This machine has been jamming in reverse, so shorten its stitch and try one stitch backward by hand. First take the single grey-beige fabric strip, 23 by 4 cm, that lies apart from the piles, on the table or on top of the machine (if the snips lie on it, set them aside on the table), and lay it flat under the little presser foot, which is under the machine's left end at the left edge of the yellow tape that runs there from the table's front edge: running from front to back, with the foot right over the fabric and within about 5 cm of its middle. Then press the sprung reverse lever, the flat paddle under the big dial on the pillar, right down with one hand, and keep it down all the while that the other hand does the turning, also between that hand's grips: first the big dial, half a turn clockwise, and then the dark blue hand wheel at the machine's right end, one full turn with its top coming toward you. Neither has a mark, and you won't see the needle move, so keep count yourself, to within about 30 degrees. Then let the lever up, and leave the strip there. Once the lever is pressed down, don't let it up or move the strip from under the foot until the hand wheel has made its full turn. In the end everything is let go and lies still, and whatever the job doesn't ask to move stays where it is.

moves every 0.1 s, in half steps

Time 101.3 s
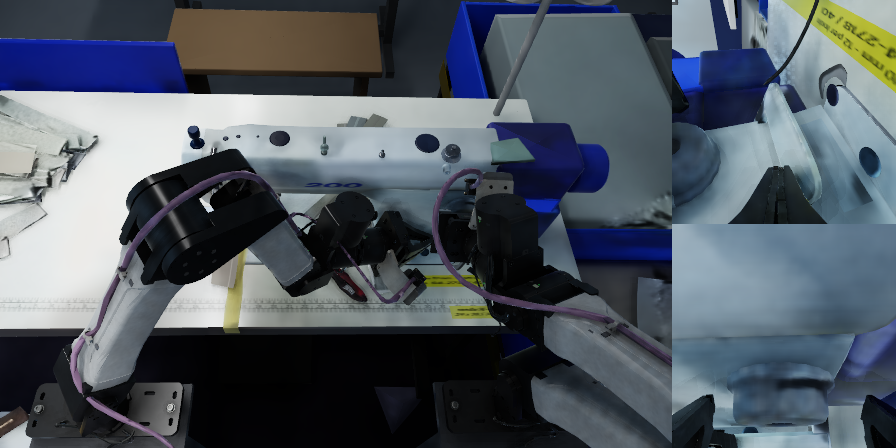C558 R556662354501554584600500499075 L546675350591530528472595491000

R512488503500504438500 L494512498
R512488503500504440500 L494512498
R512484503500504440500 L496512496
R510480505502502440500 L496512496
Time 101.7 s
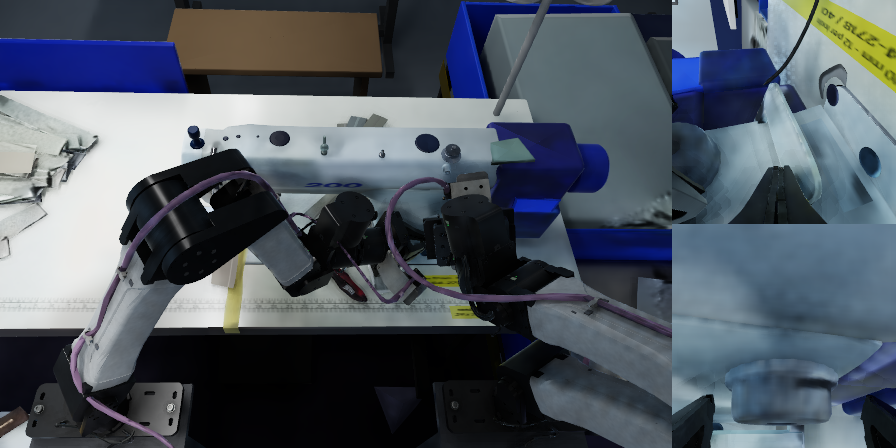C558 R556663354516553583596471500075 L546675350591530528472595491000

R508480505502502440500 L496514496
R508480505504502440500 L494512498
R506478506506502442500 L494512498
R502478506506502446500 L496512496
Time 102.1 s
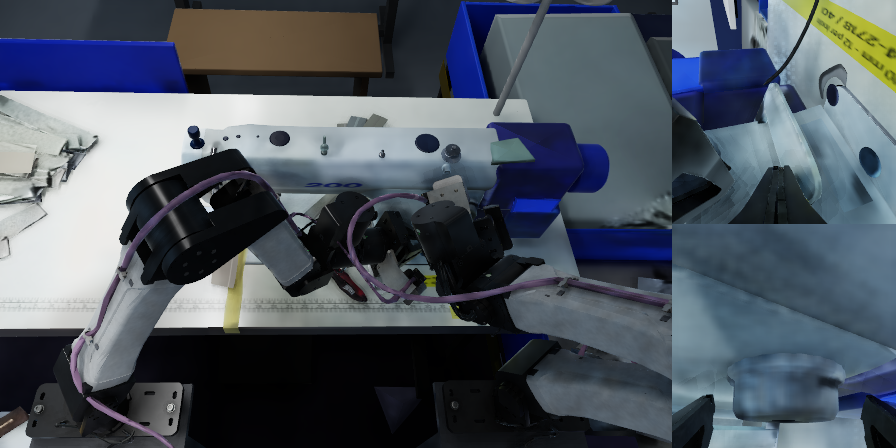C558 R557664354530547583583445501075 L546675350591530528472595491000

R499478508505500448500 L496512496
R496480506503500460500 L496512496
R496484506502500470500 L494512498
R496482504503500482500 L494514498
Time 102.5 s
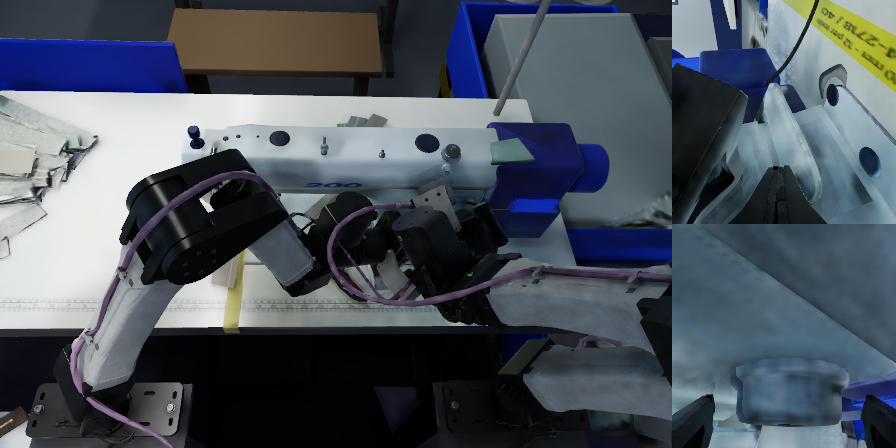C558 R557663355538541583572430501075 L546675350591530528472595491000

R496486504503498488500 L494514498
R496486502501498492492 L496512496
R494490502500498494492 L496512496
R494492500500498494484 L496512496
